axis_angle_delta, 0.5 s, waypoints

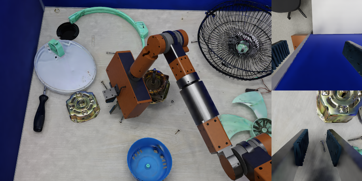R 441 97 49, -14 39 -91, 92 38 2, 28. L 260 461 443, 0 1 -100, 100 -2 0, 88. Camera 62 20 955, 43 1 -90, 3 -100 0

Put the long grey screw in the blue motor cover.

right position: 2.4 -1.6 -0.2; rotation: -0.88 -0.25 0.41 9.1; gripper: 2.8
left position: 0.0 0.0 0.0; rotation: 0.07 0.37 -0.93 0.1
